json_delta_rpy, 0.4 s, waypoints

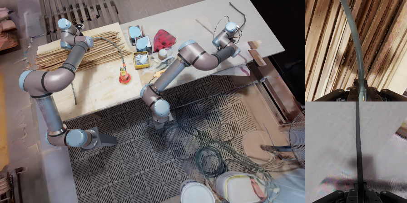R 429 -1137 47, 12 -44 -89, -89 -44 10, 11. L 802 96 123, 23 -15 -96, 90 40 15, 10. Camera -219 -160 1247, 27 -9 -96, -34 -94 0

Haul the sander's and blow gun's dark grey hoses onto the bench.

{"right": {"position": {"x": 11.6, "y": -6.5, "z": -9.1}, "rotation": {"roll": 1.0, "pitch": 0.2, "yaw": 0.3}, "grip": 0.01}, "left": {"position": {"x": 9.2, "y": 2.0, "z": -13.4}, "rotation": {"roll": 3.8, "pitch": 4.7, "yaw": -3.5}, "grip": 0.00}}
